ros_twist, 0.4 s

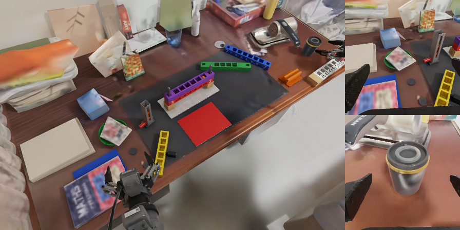R 660 -682 75, 89 15 -43, 17 -98 1, 99. L 484 331 221, 91 -6 -40, -5 -100 3, 100. Camera 231 308 814, 47 -22 -86, -44 -90 -1

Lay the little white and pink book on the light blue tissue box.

right_twist: {linear: {x: -0.002, y: -0.001, z: 0.002}, angular: {x: 0.00, y: 0.00, z: 0.00}}
right_gripper: {position: 0.100}
left_twist: {linear: {x: 0.107, y: -0.007, z: -0.092}, angular: {x: -0.04, y: 0.18, z: 0.40}}
left_gripper: {position: 0.100}
